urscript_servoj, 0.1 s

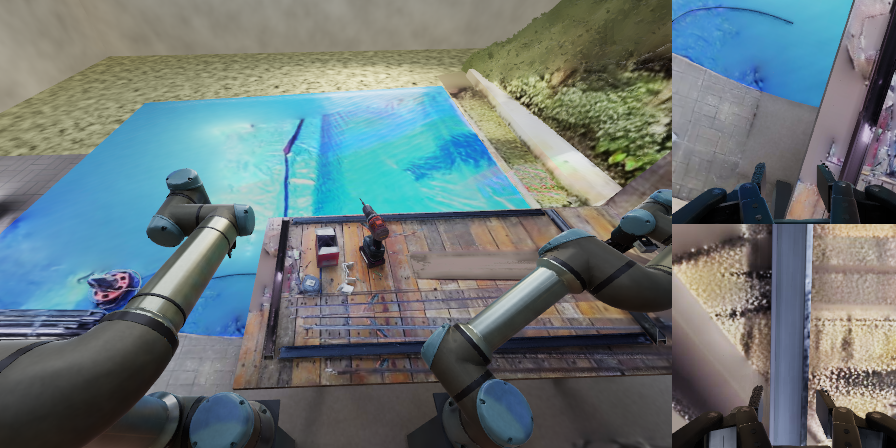R joints 27 -26 33 -97 -90 -63, 516 -1017 49, 0 1 -100, -1 100 1, 48. L joints 88 -94 110 -106 -90 161, 450 424 220, 0 1 -100, 30 -95 -1, 48. Camera -97 56 928, 69 -2 -72, -3 -100 -1
servoj([0.4711, -0.4591, 0.5810, -1.6991, -1.5699, -1.0930]) # right
rq_move(114) # right
servoj([1.5340, -1.6363, 1.9228, -1.8548, -1.5643, 2.8051]) # left
rq_move(117) # left

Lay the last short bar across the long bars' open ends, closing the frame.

servoj([0.4715, -0.4694, 0.5567, -1.6706, -1.5700, -1.0925]) # right
rq_move(116) # right
rq_move(115) # left
